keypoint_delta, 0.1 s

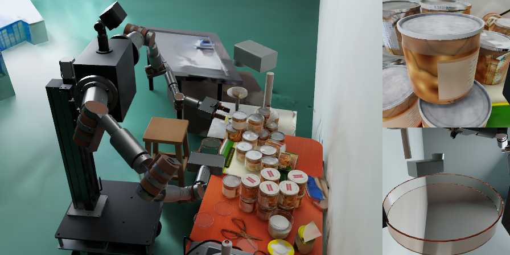R 81 1049 1360, 19 7 98, -98 -2 19, 70. L 190 1181 1860, 92 16 -36, -37 0 -93, 72. Camera 1330, 0 56 83, 100 0 0

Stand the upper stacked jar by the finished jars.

R500500500495500501504500499 L501501501499501499500501498
